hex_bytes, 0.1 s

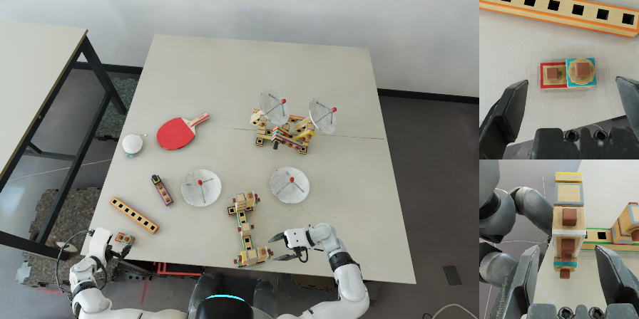R 120 906 158, -84 50 -19, -22 0 97, 51. L -412 996 199, 22 71 66, 95 -2 -30, 83. Camera 1050, 1 88 47, 100 -1 0

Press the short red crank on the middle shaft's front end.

80080080080080080061D800800800800800800015
